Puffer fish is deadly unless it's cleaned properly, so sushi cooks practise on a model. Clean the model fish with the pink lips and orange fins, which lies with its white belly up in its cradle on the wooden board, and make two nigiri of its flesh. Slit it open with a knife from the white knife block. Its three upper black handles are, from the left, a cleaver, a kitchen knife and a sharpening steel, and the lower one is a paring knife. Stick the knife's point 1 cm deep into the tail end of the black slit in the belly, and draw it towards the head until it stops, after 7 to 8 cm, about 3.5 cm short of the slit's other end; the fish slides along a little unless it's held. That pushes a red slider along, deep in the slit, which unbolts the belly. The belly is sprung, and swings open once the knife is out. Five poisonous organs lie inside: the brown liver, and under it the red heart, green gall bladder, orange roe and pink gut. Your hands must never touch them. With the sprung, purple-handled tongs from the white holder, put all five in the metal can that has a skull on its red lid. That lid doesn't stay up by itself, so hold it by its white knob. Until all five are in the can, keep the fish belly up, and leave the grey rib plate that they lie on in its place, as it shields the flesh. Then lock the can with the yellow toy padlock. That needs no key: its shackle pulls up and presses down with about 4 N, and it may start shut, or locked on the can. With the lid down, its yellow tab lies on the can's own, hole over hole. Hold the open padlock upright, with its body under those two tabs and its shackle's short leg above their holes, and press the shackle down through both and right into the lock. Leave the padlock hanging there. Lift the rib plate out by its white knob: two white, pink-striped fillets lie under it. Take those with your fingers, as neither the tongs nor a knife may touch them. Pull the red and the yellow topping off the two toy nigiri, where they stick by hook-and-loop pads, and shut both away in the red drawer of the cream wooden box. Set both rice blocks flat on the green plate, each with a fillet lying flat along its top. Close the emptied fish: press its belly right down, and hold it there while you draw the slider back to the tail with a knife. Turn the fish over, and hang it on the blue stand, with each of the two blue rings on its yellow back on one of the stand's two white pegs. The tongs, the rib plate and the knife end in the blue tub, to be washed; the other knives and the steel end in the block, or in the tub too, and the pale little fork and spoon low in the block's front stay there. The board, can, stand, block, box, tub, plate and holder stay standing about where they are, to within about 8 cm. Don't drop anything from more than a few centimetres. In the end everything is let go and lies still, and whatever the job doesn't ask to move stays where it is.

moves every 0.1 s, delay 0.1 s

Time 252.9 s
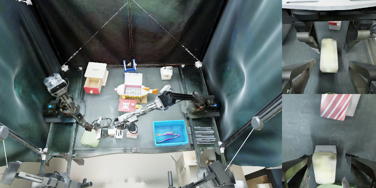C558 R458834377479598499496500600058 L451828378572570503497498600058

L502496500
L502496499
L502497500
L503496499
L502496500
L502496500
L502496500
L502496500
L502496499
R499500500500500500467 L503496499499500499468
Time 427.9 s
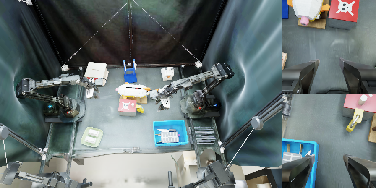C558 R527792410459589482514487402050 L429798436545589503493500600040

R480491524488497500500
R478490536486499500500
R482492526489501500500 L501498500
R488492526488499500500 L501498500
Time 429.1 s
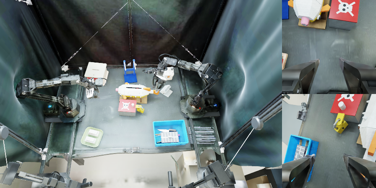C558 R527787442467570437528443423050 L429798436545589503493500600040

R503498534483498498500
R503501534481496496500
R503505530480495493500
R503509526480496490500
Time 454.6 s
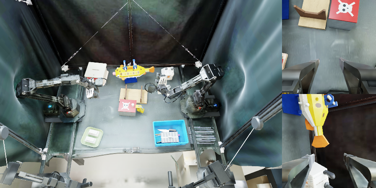C558 R531787471466527590492595469052 L429798436546589503493500600040

R498504499
R497504499
R497504499
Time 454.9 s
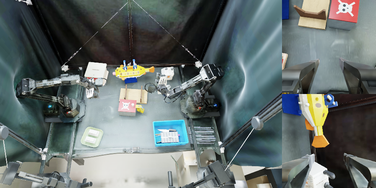C558 R531787471466527590492595469052 L429798436546589503493500600040

R497504498
R498504499
R497504498
R498504499
R498504499
R497504498
R498504499
R497504499
R497503499
R498504499
R498504499
R498504499
R498504499
R498504499
R498504499
R498504499
R498504499
done
